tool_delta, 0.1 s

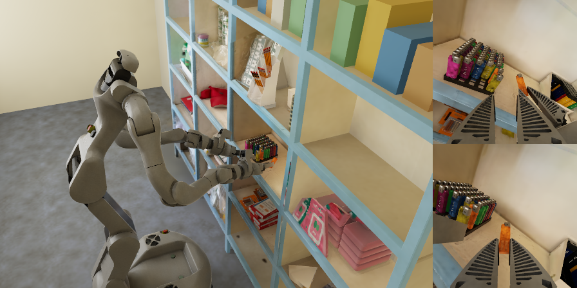R 275 1219 1595, 70 33 63, 71 -45 -54, 22. L 174 1195 1630, 85 48 21, 46 -48 -74, 45. Base. Camera 1269, 0 56 83, 100 0 0

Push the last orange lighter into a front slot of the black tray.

R497503489497506492490 L503507504498494492501 B500500500
